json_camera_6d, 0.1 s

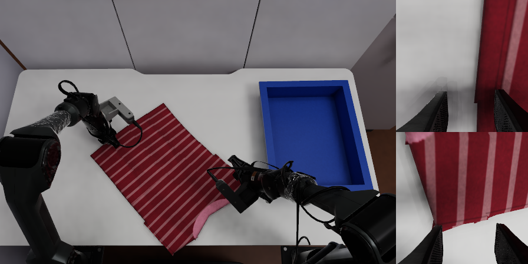R 125 136 909, -25 10 96, -67 -73 -10, 35. L -293 14 997, -1 39 92, 71 65 -27, 34. Camera 951, 0 -38 -93
{"right": {"position": [0.125, 0.136, 0.909], "rotation": [-0.697, 0.671, -0.251, -0.670, -0.735, -0.104], "gripper": 0.035}, "left": {"position": [-0.293, 0.014, 0.997], "rotation": [0.700, -0.657, 0.281, 0.714, 0.646, -0.268], "gripper": 0.034}}

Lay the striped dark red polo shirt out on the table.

{"right": {"position": [0.125, 0.137, 0.909], "rotation": [-0.699, 0.668, -0.255, -0.668, -0.737, -0.102], "gripper": 0.035}, "left": {"position": [-0.293, 0.014, 0.997], "rotation": [0.700, -0.656, 0.282, 0.714, 0.646, -0.269], "gripper": 0.035}}
